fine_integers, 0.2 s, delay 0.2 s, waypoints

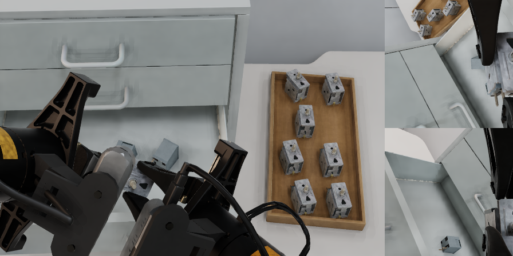R 293 34 282, 74 63 -26, 60 -43 67, 26. L 307 79 298, 49 -45 -74, -59 45 -67, 2. Camera -1 -3 765, 60 -1 -80, -1 -100 1
29293,3400,28188,18244,16556,18873,2560,30746,7876,29758,-11691,24405,-9635,212

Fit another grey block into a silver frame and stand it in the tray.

29259,3418,28531,18157,16570,18968,0,31063,8980,30059,-11774,24177,-9648,140
